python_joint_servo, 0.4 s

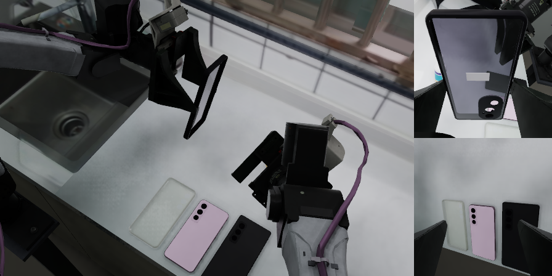R joints 26 71 52 -31 -6 38, 269 -135 147, 53 38 -76, -3 -89 -46, 86. L joints -18 95 58 30 68 -10, 332 32 234, 6 -100 -4, -96 -7 27, 77. Camera -59 -235 769, 48 31 -82, 55 -84 0
right.servo_j([0.453, 1.231, 0.914, -0.548, -0.108, 0.662])
right.gripper.move(0.086)
left.servo_j([-0.317, 1.658, 1.017, 0.530, 1.185, -0.173])
left.gripper.move(0.077)

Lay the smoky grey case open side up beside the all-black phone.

right.servo_j([0.301, 1.274, 0.878, -0.301, -0.488, 0.846])
right.gripper.move(0.087)
left.servo_j([-0.359, 1.750, 1.006, 0.782, 1.299, -0.256])
left.gripper.move(0.036)
